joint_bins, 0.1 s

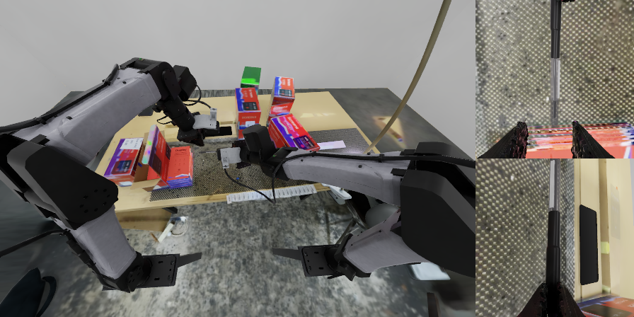R joints 40 104 61 8 -5 -66, 380 24 103, 58 58 -57, 69 4 73, 9. L joints -20 118 117 -80 13 69, 387 130 163, 6 -26 -96, -100 1 -6, 31. Camera 55 15 546, 54 -4 -84, -5 -100 2

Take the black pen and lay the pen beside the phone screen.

128 128 128 128 128 128 0 128 128 128 128 128 128 81
